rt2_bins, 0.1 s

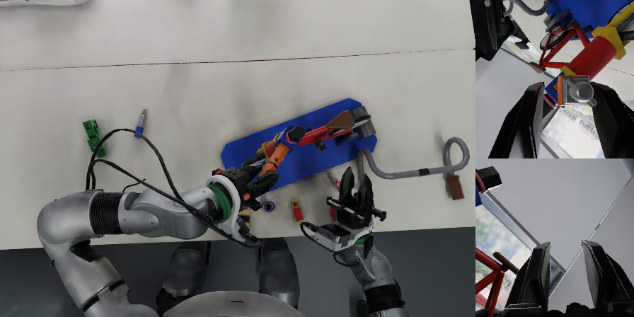R 249 -195 200, 72 15 67, -44 -65 62, 23. L 249 -43 205, 44 -66 -61, 33 75 -58, 32. Camera 176 -7 862, 15 2 -99, 3 -100 -1

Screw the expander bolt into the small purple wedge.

0 128 128 128 128 128 128 180 129 127 127 128 128 128 154
